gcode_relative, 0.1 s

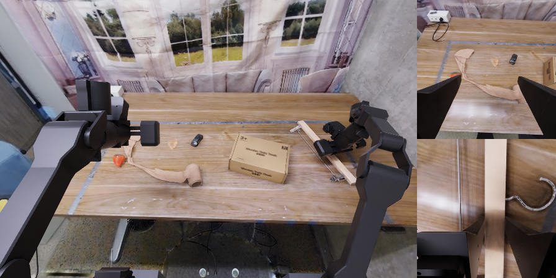R 483 -443 19, 23 6 -97, 26 -97 0, 24. L 347 255 265, 74 1 -67, 0 -100 0, 86. Camera -47 26 653, 69 3 -72, 2 -100 -2

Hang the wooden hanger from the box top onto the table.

T1 G91 G1 X0.0 Y0.0 Z0.0 A0.0 B0.0 C0.0 S45.4
T2 G91 G1 X9.6 Y-18.3 Z-8.9 A-3.8 B3.3 C3.2 S70.6
